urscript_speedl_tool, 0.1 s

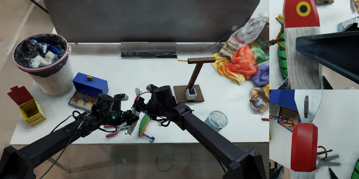R 21 714 391, -63 67 40, 72 69 -1, 51. L 1 727 348, 75 60 29, 66 -69 -29, 35. Camera 867, 1 82 57, 100 -1 0

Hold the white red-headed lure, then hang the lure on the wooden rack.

speedl(in_tool([0.000, 0.000, 0.000, 0.00, -0.03, -0.02]), a=5) # right
rq_move(228) # right
speedl(in_tool([0.000, 0.000, 0.000, 0.00, 0.00, 0.00]), a=5) # left
rq_move(255) # left
